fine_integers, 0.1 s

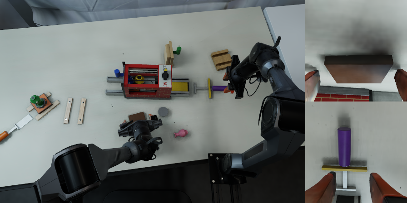R 301 -355 98, 3 14 -99, -99 16 0, 35. L 225 6 17, 61 8 -79, -13 99 0, 90. Camera 6 -2 869, 32 -7 -94, -14 -99 2
30114,-35465,9753,-19672,23030,1336,3531,22467,642,1744,-1609,24758,549,8958

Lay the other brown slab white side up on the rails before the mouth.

30116,-35459,9747,-19675,23028,1347,3548,22472,666,1735,-1624,24759,552,8959
